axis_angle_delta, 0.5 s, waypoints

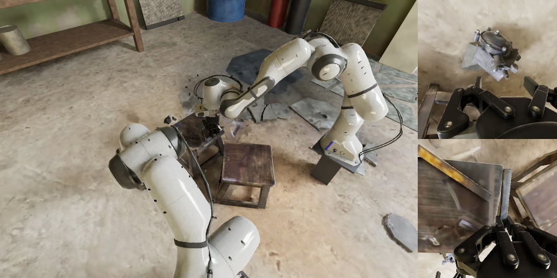R 499 -1 320, -2 0 -100, -100 -7 2, 16. L 680 332 178, 25 -9 -96, 91 35 21, 89. Camera -89 596 1214, 48 -47 -74, -69 -72 0

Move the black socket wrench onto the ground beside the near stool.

right position: 0.4 -0.1 1.0; rotation: 0.28 -0.94 -0.22 1.0; gripper: 0.7
left position: 0.0 0.0 0.0; rotation: -0.25 0.50 0.83 0.1; gripper: 8.8
